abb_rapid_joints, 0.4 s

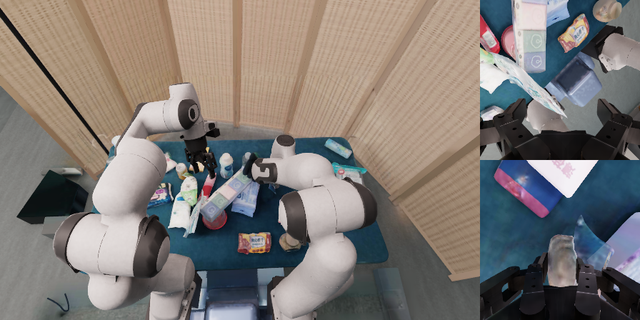R joints 29 9 -18 -140 5 148 109, 478 -157 113, 0 0 -100, -55 84 0, 32. L joints 1 -14 -7 -123 -17 79 -13, 341 138 380, -50 -22 -84, -46 -76 47, 85. Camera -112 -15 1210, 53 3 -84, 8 -100 2
T_ROB_R: MoveAbsJ [29.0,9.1,-17.6,-139.9,5.1,148.2,109.0], vmax, fine, tool0;
T_ROB_R: g_MoveTo 31.7;
T_ROB_L: MoveAbsJ [1.2,-14.3,-6.7,-122.7,-17.2,79.2,-13.0], vmax, fine, tool0;
T_ROB_L: g_MoveTo 85.0;

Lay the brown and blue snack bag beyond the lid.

T_ROB_R: MoveAbsJ [24.7,3.8,-22.3,-147.4,3.2,150.7,103.6], vmax, fine, tool0;
T_ROB_R: g_MoveTo 31.2;
